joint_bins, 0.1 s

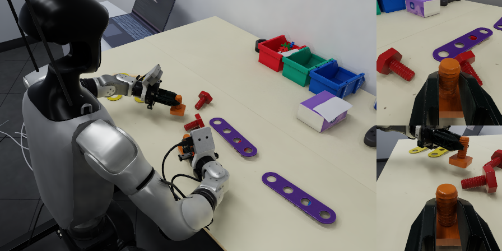R joints -28 -37 41 18 40 -18 47, 278 -11 47, 24 97 -10, 97 -24 -1, 19. L joints -24 45 -16 15 -40 4 -41, 357 139 66, 64 -74 -23, -75 -66 3, 19. Camera -188 -595 708, 49 61 -63, 78 -63 0

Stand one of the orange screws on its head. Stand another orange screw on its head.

128 129 128 131 128 127 129 0 136 133 131 127 125 122 116 0
